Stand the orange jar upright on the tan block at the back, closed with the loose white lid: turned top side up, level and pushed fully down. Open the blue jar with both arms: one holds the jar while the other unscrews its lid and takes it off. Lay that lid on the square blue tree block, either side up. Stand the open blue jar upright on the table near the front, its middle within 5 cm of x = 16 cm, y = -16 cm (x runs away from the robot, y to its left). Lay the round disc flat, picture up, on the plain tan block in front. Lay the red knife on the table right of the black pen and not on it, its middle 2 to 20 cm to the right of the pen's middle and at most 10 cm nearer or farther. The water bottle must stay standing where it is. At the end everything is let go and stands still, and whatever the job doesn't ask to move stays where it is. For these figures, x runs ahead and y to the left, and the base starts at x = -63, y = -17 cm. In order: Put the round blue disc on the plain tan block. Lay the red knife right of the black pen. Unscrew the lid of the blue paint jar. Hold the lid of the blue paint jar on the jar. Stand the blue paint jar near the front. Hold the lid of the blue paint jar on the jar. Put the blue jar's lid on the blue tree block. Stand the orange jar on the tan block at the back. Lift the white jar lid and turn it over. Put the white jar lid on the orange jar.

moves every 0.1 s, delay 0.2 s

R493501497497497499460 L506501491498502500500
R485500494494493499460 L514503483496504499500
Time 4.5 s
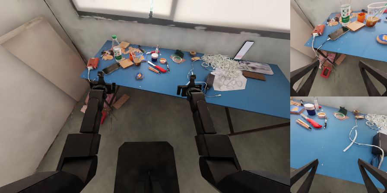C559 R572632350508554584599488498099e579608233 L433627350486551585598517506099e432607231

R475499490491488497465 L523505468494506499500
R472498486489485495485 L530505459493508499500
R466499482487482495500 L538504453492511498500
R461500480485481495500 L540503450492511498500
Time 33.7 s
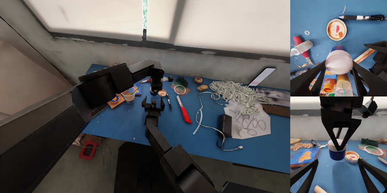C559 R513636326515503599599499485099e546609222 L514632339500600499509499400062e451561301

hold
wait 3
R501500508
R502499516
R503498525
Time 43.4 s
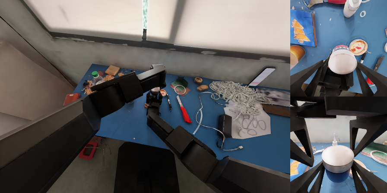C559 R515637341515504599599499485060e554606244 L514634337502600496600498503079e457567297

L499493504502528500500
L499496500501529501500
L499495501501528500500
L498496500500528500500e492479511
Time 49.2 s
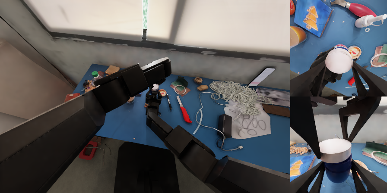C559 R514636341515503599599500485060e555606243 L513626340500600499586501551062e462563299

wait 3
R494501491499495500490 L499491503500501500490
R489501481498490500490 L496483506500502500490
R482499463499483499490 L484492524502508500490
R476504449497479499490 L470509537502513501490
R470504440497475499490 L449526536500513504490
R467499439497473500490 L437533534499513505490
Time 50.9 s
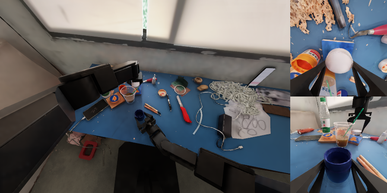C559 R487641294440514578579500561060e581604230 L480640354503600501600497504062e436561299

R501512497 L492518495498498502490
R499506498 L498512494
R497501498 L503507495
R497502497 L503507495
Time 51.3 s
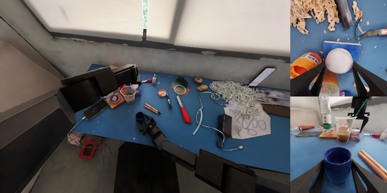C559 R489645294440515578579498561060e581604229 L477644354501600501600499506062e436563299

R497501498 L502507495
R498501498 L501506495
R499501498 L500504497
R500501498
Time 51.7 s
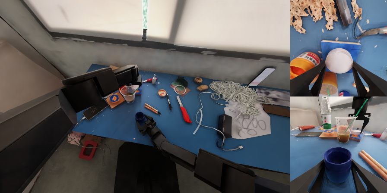C559 R488645294440515578579499561060e580604229 L478646352501600500600499505062e437563298

R500501498
hold
hold
R500500499500500500540 L500500500500501500523
R500500499500500500540 L500500500500500500523
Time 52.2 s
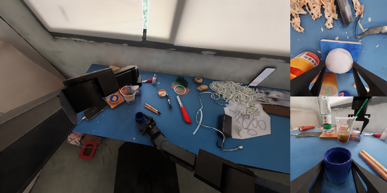C559 R488645294440515578579499561060e580604229 L478646352501600500600499505062e437564298

R500500499500500500537 L500500500500500500521
R500500500500500500516
R499499501
hold
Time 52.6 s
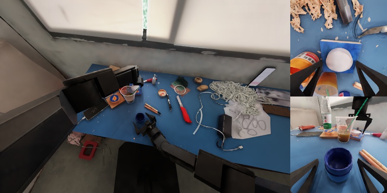C559 R488646293440516578579499561099e580604229 L478646352501600500600499505084e437564298

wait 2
R505493494 L500493500
R510486487 L499486500
R516475477499499499500 L499475503
R523472474498498496500 L497467506502500500500
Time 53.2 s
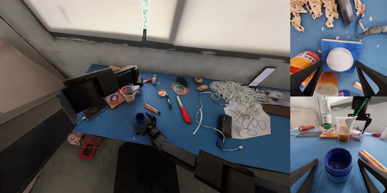C559 R488643292440515579580501560099e583603227 L479646351501600498600500506084e437563298

R519462485494496491500 L480465519503493501500
R511455498489494487500 L471468526503488500500
R515457524489493486500 L462479523502482500500
R524467547489492484500 L457486520501478499500
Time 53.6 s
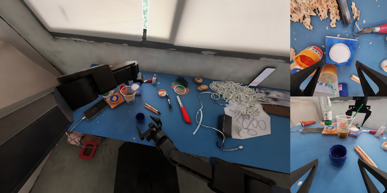C559 R495636284442538572577498563099e592599228 L476636354500600499599500512084e433560299

R535482561488493481500 L456491503500478500500
R540487565489493479500 L459491490500479500500
R541491564488493478500e514469555 L472491481501485498500
R542495566487494478500e507469554 L486496475500490497500
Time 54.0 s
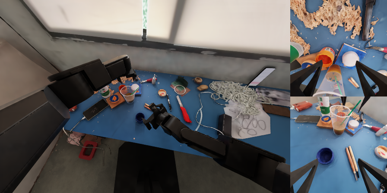C559 R504629301447567552567496574099e600590246 L460632356498600500590502543084e427559298

R545500567486496478500 L494496480500494497500
R545500569487496476500 L494494487501495498500
R544501568486497476500 L495494495501497498500
R540504563484496477500 L497497497
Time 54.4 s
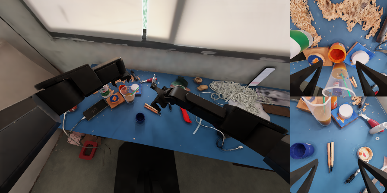C559 R516628320463588531557495582099e601580266 L456632349499600499585501553084e419562294

R528514547486496480500 L496498499
R525523536487498481500 L496498499
R517529515489499486500 L496498499
R510528507492500489500 L496498499
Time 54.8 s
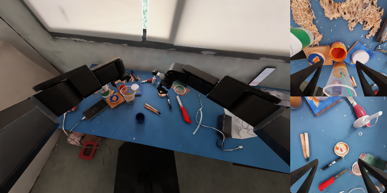C559 R530630342491599507547498588099e592567286 L456631348499600500584501554084e418562293

R507515502496500494500 L496498500
R505504505499501497500 L498499499
R505497506e501492504
R505497505
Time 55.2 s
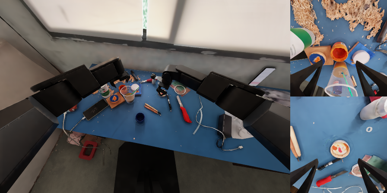C559 R531639341499600499547501588099e585566291 L455631348500600500584500554084e417562293

R505497504
R506499504
R504499503
R503499503
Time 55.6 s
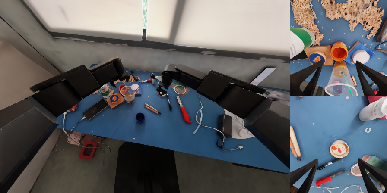C559 R531638342500600499546501589099e585565292 L455631348500600500584500554084e417562293

R502499502
hold
hold
hold
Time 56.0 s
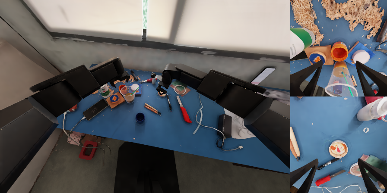C559 R531638343500600499547500589099e585564292 L455631348500600500584500554084e417562292

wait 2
R500511500 L500508500
R499521501 L500516500
R502528499 L501524498
R495528497 L501527498
R494526495 L507523499
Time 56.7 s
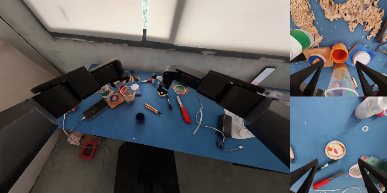C559 R533643345500600501548499588099e583565292 L453635348500600502584499554084e417564291

R497525493 L509520499
R499517492 L506517500
R499510493 L505516499
R496506494 L505510498
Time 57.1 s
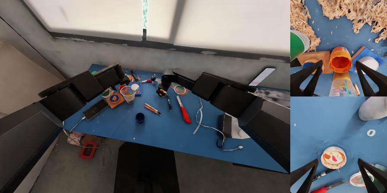C559 R532649345501600501548499588099e579566293 L454642348500600501584499554084e420567290

R496505494 L507505499
R496505494 L507502500
R495505494 L507502500
R495504495 L507502500
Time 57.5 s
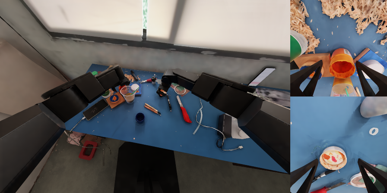C559 R533650345501600501548499588099e579566293 L453644348500600501584500554084e421569290

R496502497 L507502500
L506501500
L503500500
hold
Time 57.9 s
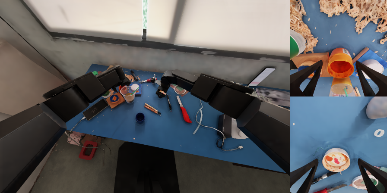C559 R531651344501600500547500588099e579567293 L455645348500600500584500554084e421569290

hold
hold
R501500500500500500460 L501500501500500500460
R500500500500500500460 L500500501500500500460
R501500500500500500460 L500499501500500500460
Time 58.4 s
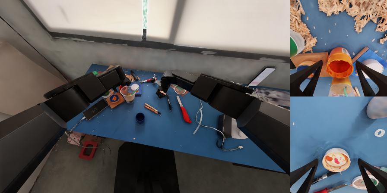C559 R531651343501600500547500588086e579567293 L455645348500600500584500554070e422569290

R500500500500500500460 L500499501500500500460
R501500500500500500460 L500499501501500501460
R501500500500500500460 L500499500500500501460
R501500500500500500460
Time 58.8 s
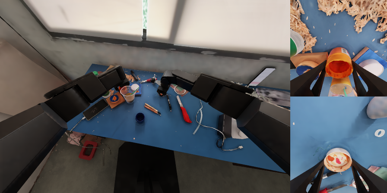C559 R531651343501600500547500588063e579567293 L455645348500600500584500554060e422569290

R501490500 L496489504
R501480500 L492478506
R498467500504500506490 L487462511502506501490
R503458501507501511490 L485449513503512500490
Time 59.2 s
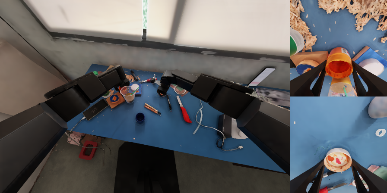C559 R530649342502600499546500589063e581567292 L456643347501600497584501555060e420566291

R508463497510501518490 L484455510504521501490
R505473492513500523490 L489465507504528502490
R506480486512500523490 L493474501502531502490
R507479487512500523490 L492474501502530502490
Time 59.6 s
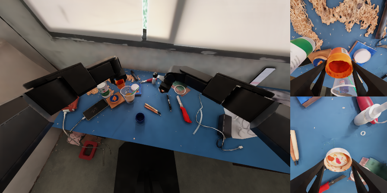C559 R530636342479597512547499588063e594566285 L454628350503600498595498530060e413557293

R507476491514500523490 L489471503503529502490
R508476492514501522490 L489471503502529502490
R509478490512501522490 L491474500502529502490
R509479490512500522490 L492476498502529502490
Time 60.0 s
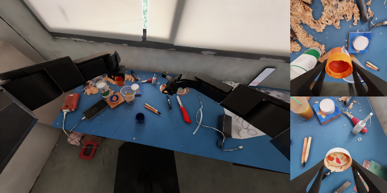C559 R531629337448580529547499588063e608567272 L454619350503600498599497486060e407548294

R511479492513501521490 L493482490502529502490e484471499
R512480492513502521490e516505469 L494487485502528502490e485473498
R510483491511501519490e511506474 L496490481500526502490
R509485493508501516490 L498494481501523501490
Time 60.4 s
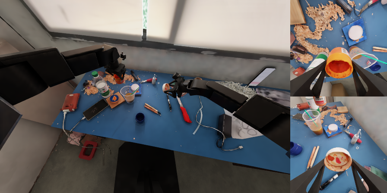C559 R532621333425552541547499588063e616569261 L455613347502600499584498445060e402540294

R509488498506501511490 L496495487501517501490
R511491502505502507490 L494494491501512501490
R509496502503502502490 L493495497502505502490e496486500
R509500503 L493496499e497488500
